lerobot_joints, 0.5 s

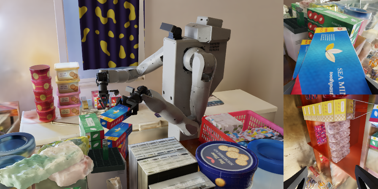R joints -42 -39 46 102 23 37 67, 574 -33 123, 9 64 -77, 10 76 64, 70. L joints 4 -2 0 -127 16 44 -48, 564 335 234, 78 59 -20, 62 -78 14, 77. Camera 926 1636 820, -32 -88 -34, -94 34 0
{"right_j1.pos": -42.1, "right_j2.pos": -39.4, "right_j3.pos": 46.2, "right_j4.pos": 102.1, "right_j5.pos": 23.3, "right_j6.pos": 36.8, "right_j7.pos": 66.9, "right_grip.pos": 77, "left_j1.pos": 3.5, "left_j2.pos": -1.8, "left_j3.pos": 0.2, "left_j4.pos": -126.8, "left_j5.pos": 15.8, "left_j6.pos": 43.6, "left_j7.pos": -48.4, "left_grip.pos": 86}

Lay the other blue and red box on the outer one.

{"right_j1.pos": -43.4, "right_j2.pos": -40.3, "right_j3.pos": 48.0, "right_j4.pos": 102.1, "right_j5.pos": 22.9, "right_j6.pos": 35.9, "right_j7.pos": 65.9, "right_grip.pos": 78, "left_j1.pos": 7.3, "left_j2.pos": -1.8, "left_j3.pos": 3.9, "left_j4.pos": -121.4, "left_j5.pos": 8.7, "left_j6.pos": 47.3, "left_j7.pos": -48.1, "left_grip.pos": 41}
